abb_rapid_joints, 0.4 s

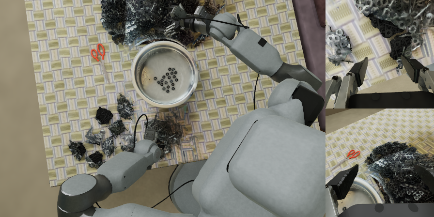R joints -74 59 42 102 25 -35 -16, 538 -362 257, 82 13 -56, 15 -99 -1, 100. L joints -19 -69 116 -105 -100 25 -26, 260 112 57, 0 -2 -100, -91 -42 1, 62. Camera 216 101 1482, 8 -13 -99, -82 -58 1
T_ROB_R: MoveAbsJ [-74.4,59.4,42.1,101.8,24.7,-34.5,-15.7], vmax, fine, tool0;
T_ROB_R: g_MoveTo 100.4;
T_ROB_L: MoveAbsJ [-19.1,-68.9,116.1,-104.6,-99.8,25.5,-25.5], vmax, fine, tool0;
T_ROB_L: g_MoveTo 61.7;

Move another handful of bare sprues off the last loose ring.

T_ROB_L: MoveAbsJ [-18.0,-67.9,114.5,-104.9,-105.3,24.3,-29.5], vmax, fine, tool0;
T_ROB_L: g_MoveTo 74.2;
